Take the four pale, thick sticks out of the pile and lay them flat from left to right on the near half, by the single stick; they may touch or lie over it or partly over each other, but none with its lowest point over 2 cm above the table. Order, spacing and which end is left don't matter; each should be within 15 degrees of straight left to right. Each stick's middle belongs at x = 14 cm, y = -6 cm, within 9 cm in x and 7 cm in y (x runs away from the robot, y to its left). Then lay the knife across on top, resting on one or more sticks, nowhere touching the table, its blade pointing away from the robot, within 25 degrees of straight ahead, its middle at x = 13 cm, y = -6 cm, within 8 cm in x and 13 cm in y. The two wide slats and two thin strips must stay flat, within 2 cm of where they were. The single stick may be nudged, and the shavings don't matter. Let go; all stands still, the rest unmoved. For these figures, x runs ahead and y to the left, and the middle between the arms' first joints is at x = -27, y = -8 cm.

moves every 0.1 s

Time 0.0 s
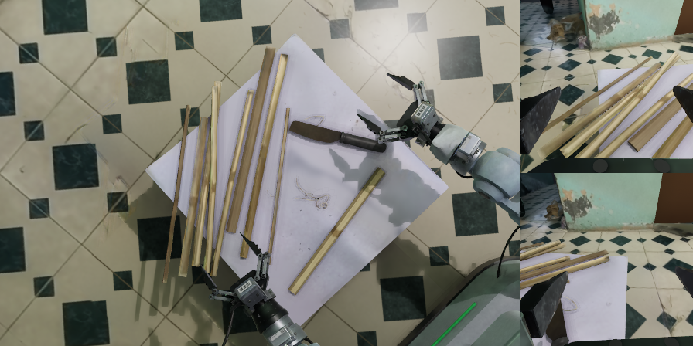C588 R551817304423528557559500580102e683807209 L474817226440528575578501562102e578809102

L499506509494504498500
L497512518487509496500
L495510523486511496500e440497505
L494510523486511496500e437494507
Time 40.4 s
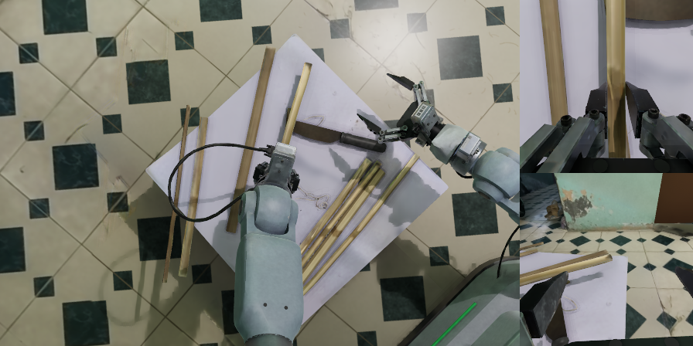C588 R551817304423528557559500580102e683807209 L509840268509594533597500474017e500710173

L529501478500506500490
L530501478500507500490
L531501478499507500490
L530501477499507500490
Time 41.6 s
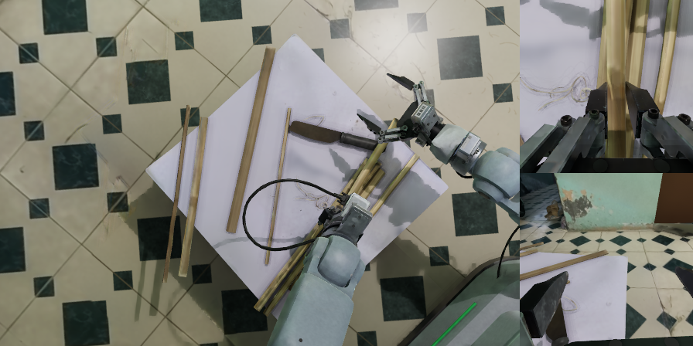C588 R551817304423528557559500580102e683807209 L544840243517594530586501449017e499703167

L530504477500507500490
L530505477499507499490
L527510479499506499490
L523514483500505500490
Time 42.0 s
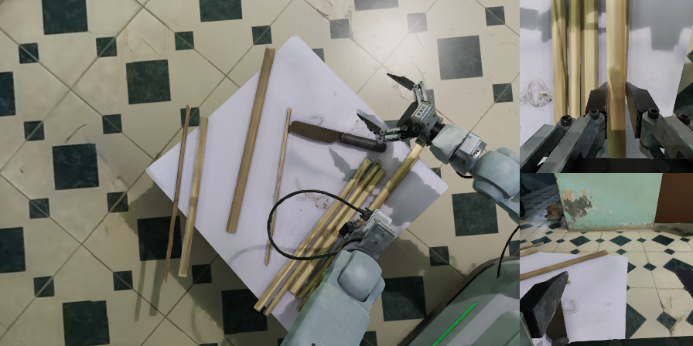C588 R551817304423528557559500580102e683807209 L554842236519594528581501442017e499704168

L519515484499504500490
L513510489
L506511495e497513501
L503513498e496515500
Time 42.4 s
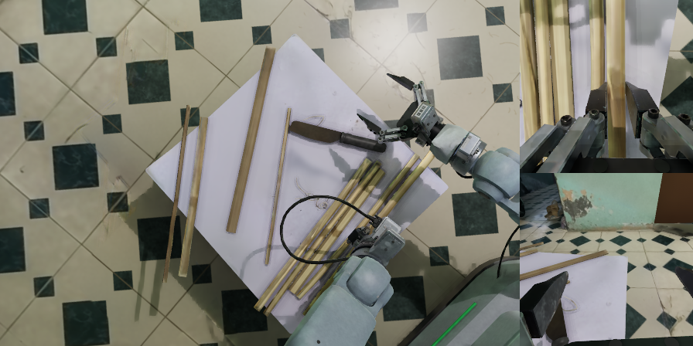C588 R551817304423528557559500580102e683807209 L559847232520594527580500440017e499708170

L502513499
L500509500
L498505502
L495503503
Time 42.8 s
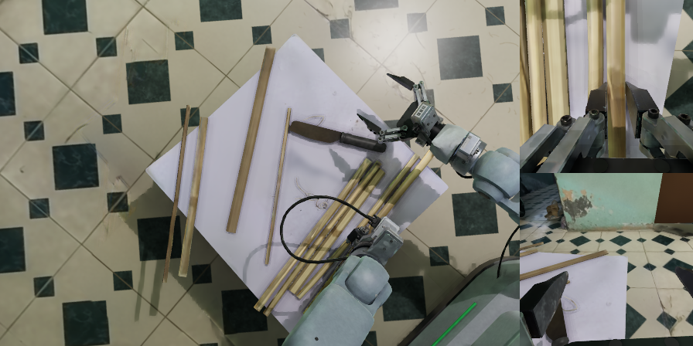C588 R551817304423528557559500580102e683807209 L559850233520594527580500440017e498711170

L496502503
L496502503
L495501504
L495501503
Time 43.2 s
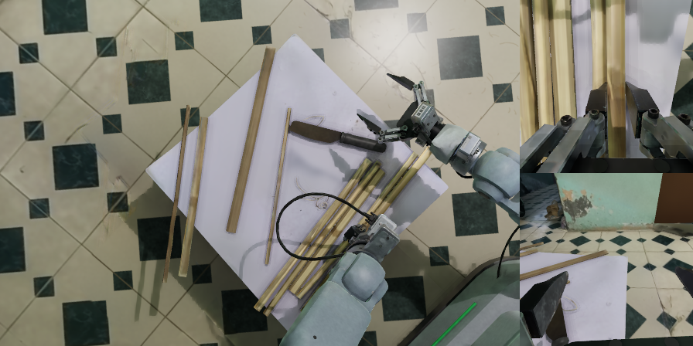C588 R551817304423528557559500580102e683807209 L557850234520594527580500440017e498711170

L497502502501501500514
L499502500501501500507
L498502499500500500505
L499501499
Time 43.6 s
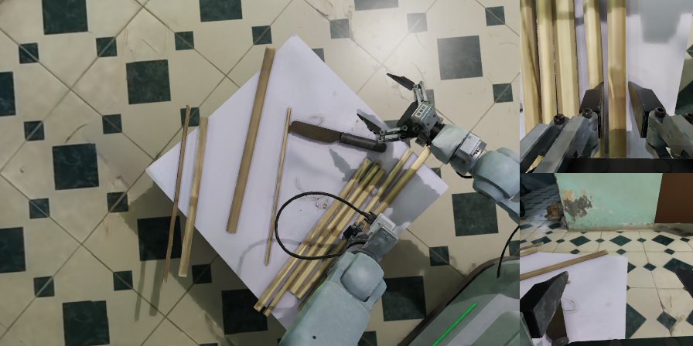C588 R551817304423528557559500580102e683807210 L557850234521594527579500439024e498711170

hold
hold
R499507494497497493500 L499487499
R498514488493494486500 L499473499
R496508488494494487500 L494465496
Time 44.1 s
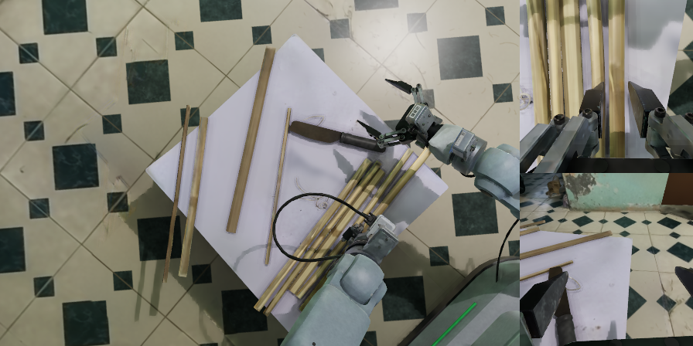C588 R552822301425542551555497583102e684806216 L556844233521594527580500439024e498706167

R495504490496494490500e503495531 L489466492
R496506490496494491500e527472572 L486469489
R498507492496495490460 L481476485
R498510490497494487460 L476482481
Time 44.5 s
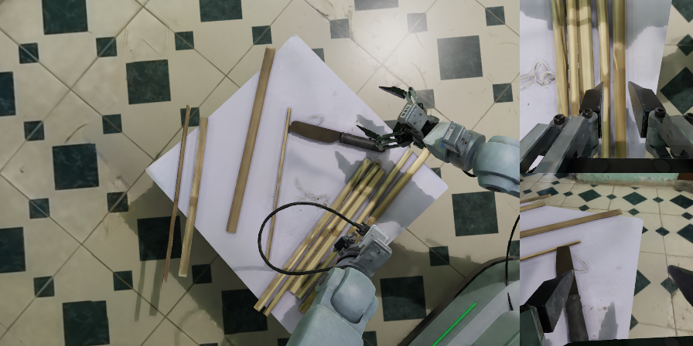C588 R551826297429557542549497587083e691795241 L549833228521594527579500439024e497697155

R495509487496494488460e504452576 L474485479
R497508491497494489468 L474488479
R497509491497494489480 L473490478
R498510492496494489490e484455552 L472492478
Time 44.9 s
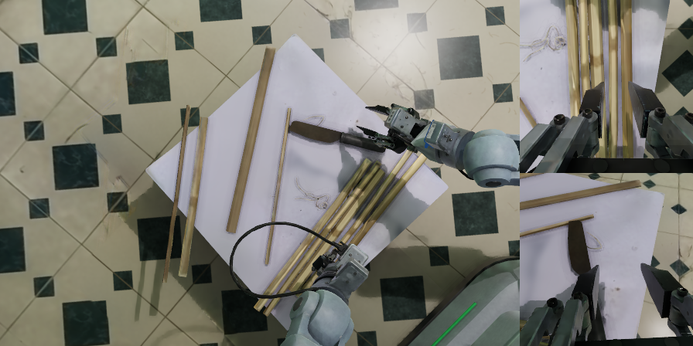C588 R550830292437571531542497591043e689778266 L538828219521594527579500439024e496691142

R498509493497494489500e480455548 L473492478
R498509495497495488500 L473492478
R497509493496495489500 L472492479
R498508496497495489500 L471492479
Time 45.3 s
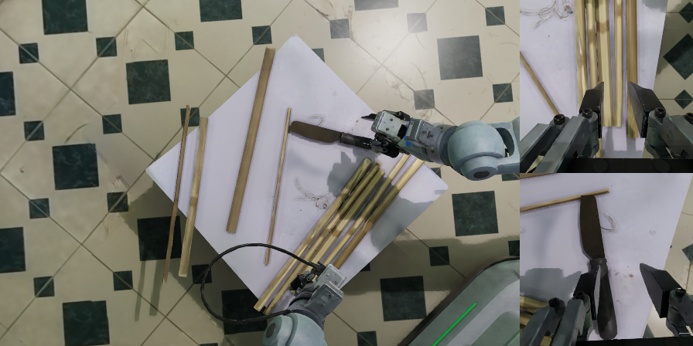C588 R550835287447582521534498594041e679762281 L527825210521594527579500439024e497688129

R500509496497495489500e469456530 L471492480
R499507498498495490500 L474493482
R499504500499497493500 L482495488e502502478
R499504499498498494500 L485496491e501504481
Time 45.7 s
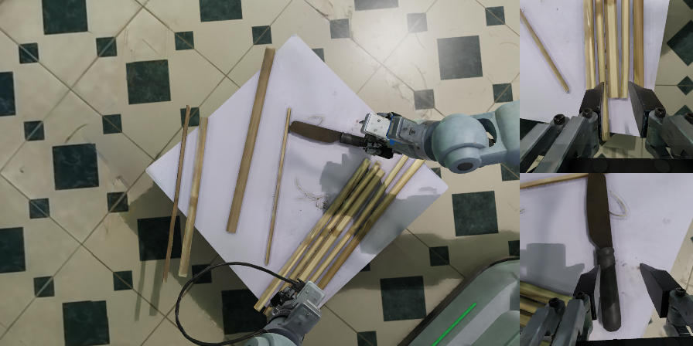C588 R550838285457589515529498596041e669749290 L519823203521594527579500439024e498687119

R500505498498498494500 L486496491
R499504499499497495500 L486496492
R499504499499498496500 L489496493
R500503500499499497500 L492497495
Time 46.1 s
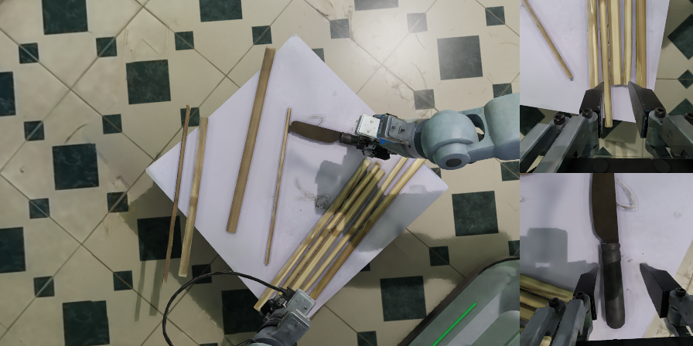C588 R549840283462592511526499597041e663742293 L514822200521594527579500439024e499688114

R500502499499499497500e488484505 L493497496
R500502499499499497500e487483504 L493498496
R499501500500498498500 L493498497
R500502501499499498500 L493498496
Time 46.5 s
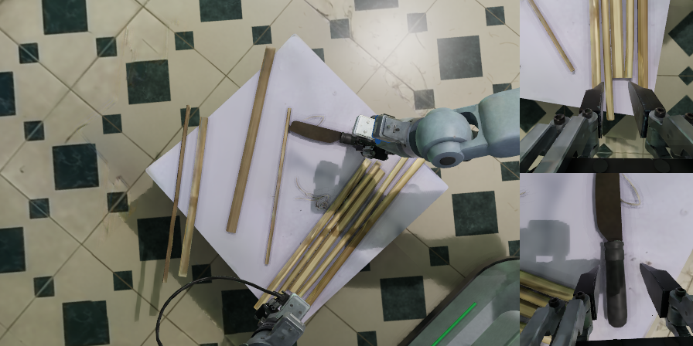C588 R549841282465593509524500597041e659738294 L512821198521594527579500439024e500687112

R500502500e489485503 L495498497
Re490486503 L497499499
R500499502
hold
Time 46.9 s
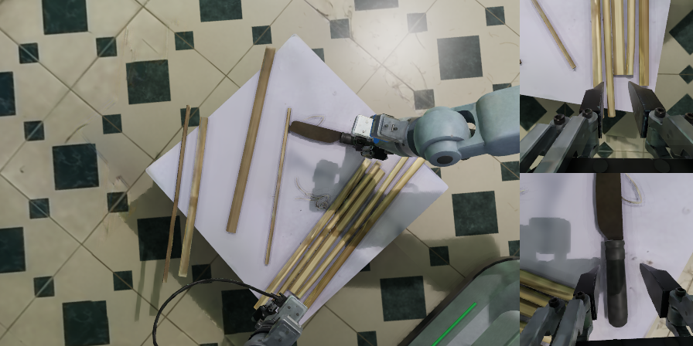C588 R549841282466594508524500597041e656734294 L511821197521594527579500439024e500687111

hold
hold
hold
R501504498
R502507497
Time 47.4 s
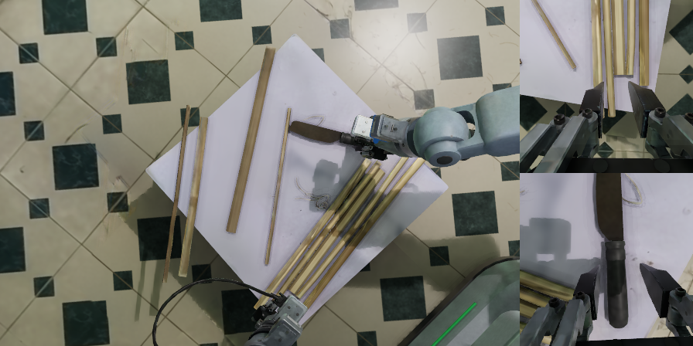C588 R549842282466594508524500597041e656734295 L511821197521594527579500439024e500687111

R503515496e489493501
R503521496e484491502
R502517500
R501512502
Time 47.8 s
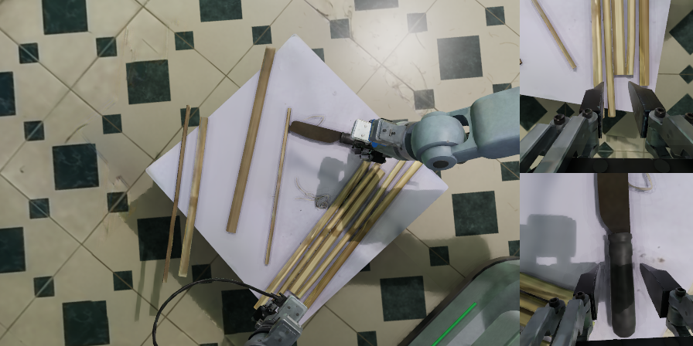C588 R550848281466594508524500597041e652732295 L511821197521594527579500439024e500687111

R500506501500500499460
R502504499500499499460e494495501
R501501499500499500472e496494501
R501501500500500500476
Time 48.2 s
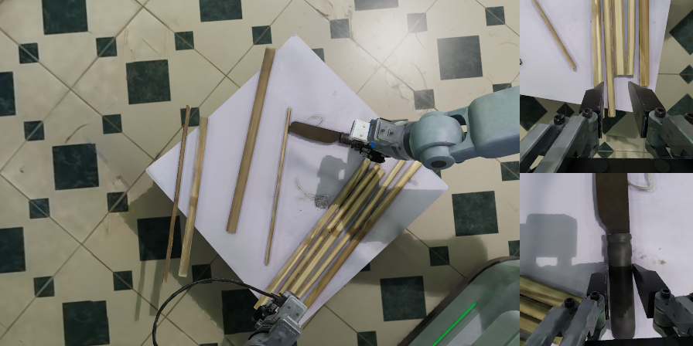C588 R549849281466594508523500597025e650732295 L511821197521594527579500439024e500687111

R501501500500500499476
R501501500500500499476
hold
hold
R501498500
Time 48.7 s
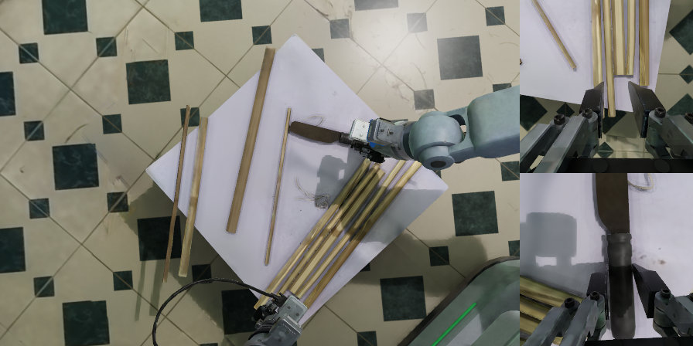C588 R549849281467594508524500597025e650731295 L511821197521594527579500439024e500687111

R501495500
R501479500
R499463500e504470500
R494470501e500474500
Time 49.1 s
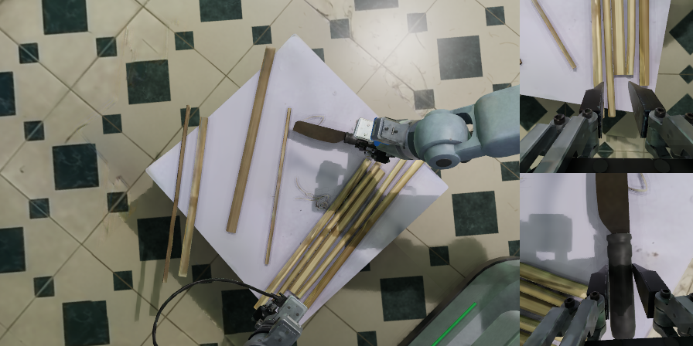C588 R551841281468594508524500597025e651726295 L511821197521594527579500439024e500687111

R494487502
hold
R498498499
R498498500
R498498500
R498498500
R498498500
R499498500
hold
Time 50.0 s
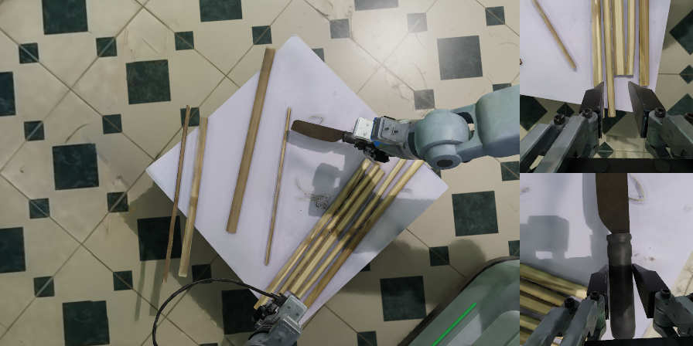C588 R550840281467594508523500597025e651724295 L511821197521594527579500439024e500687111

hold
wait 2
R499500496500501500490
R498500492500503500490
R496499477500506500490
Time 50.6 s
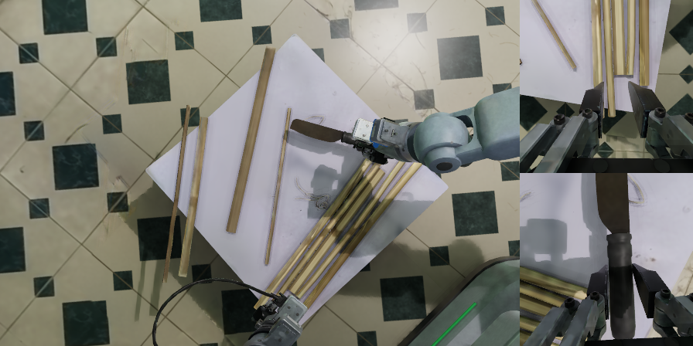C588 R549839280467594511528499596025e649724295 L511821197521594527579500439024e500687111

R496500465500508500490e477496500
R496501463499506500490e475495499
R497501467500506499490
R496500466500509500490
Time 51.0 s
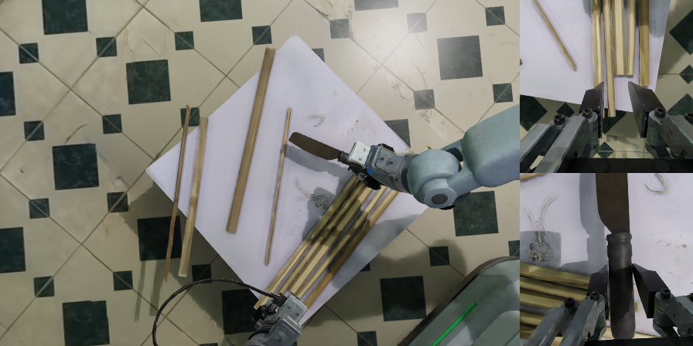C588 R547838267468594515540499591025e640723295 L511821197521594527579500439024e500687111

R495500461499508500490
R497502461499507499490
R495503461499508500490
R495503462499508500490e473522494
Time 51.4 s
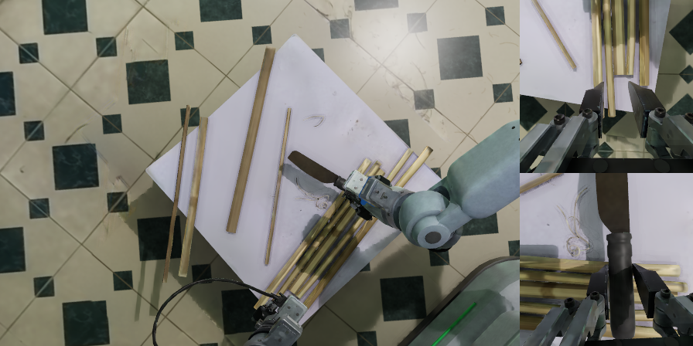C588 R545838253470594519552499585025e629728293 L511821197521594527579500439024e500687111

R497507467499506499490e476523493
R497509472499505500490
R498510479499504500490
R499508484499504499490
